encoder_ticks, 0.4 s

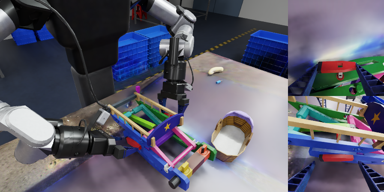R joints -48 -65 71 -82 23 -39 -43, 386 -117 51, 15 87 -48, 94 3 35, 102. L joints -39 54 -46 -115 50 65 -59, 382 112 39, 31 -27 -91, 95 2 32, 86. Camera 720 -321 550, -61 51 -60, 64 77 0
1503,1308,2858,1110,2313,1609,1554,102,1609,2666,1521,742,2620,2788,1372,86

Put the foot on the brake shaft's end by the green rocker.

1501,1333,2865,1117,2319,1631,1556,62,1609,2666,1521,742,2620,2787,1372,46
